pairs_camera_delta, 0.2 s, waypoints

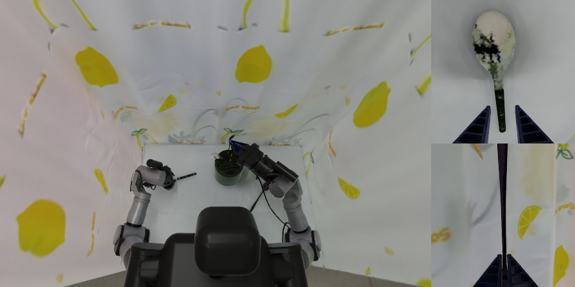R 71 -4 1030, -69 -53 49, -71 64 -30, 8. L -233 192 1274, 16 20 97, -30 -93 24, 27. Camera 1299, 1 -41 -91

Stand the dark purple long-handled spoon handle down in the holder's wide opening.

R: position x=-1 y=+14 z=+33 rotation rx=-1.7 ry=+0.6 rz=+1.5 grip=-8 | L: position x=-2 y=+7 z=+13 rotation rx=-0.5 ry=-0.6 rz=-0.2 grip=+1
